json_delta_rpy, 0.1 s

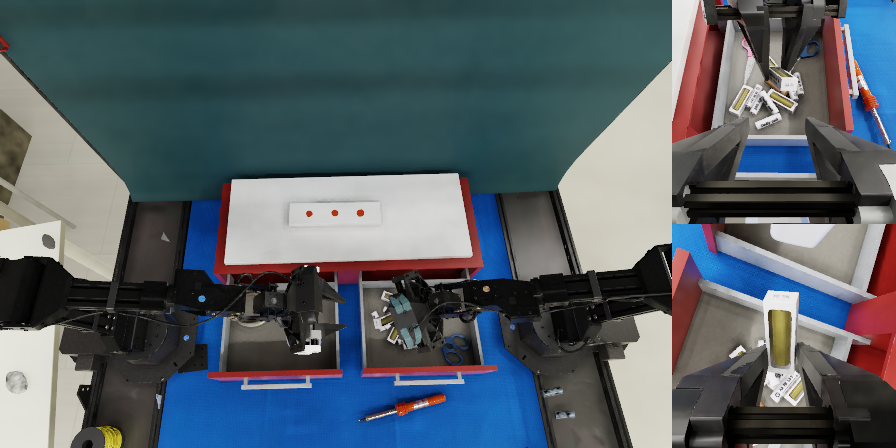R 8 -84 164, 0 59 -81, 93 30 22, 19. L 2 21 247, 1 -83 -56, -100 -1 0, 41. Camera -158 30 1012, 41 0 -91, -2 -100 0

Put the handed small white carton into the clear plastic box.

{"right": {"position": {"x": -1.0, "y": 4.0, "z": 4.4}, "rotation": {"roll": 2.2, "pitch": 1.9, "yaw": -2.0}, "grip": 0.07}, "left": {"position": {"x": 0.2, "y": -2.0, "z": -0.2}, "rotation": {"roll": -0.4, "pitch": -0.3, "yaw": 0.3}, "grip": 0.64}}
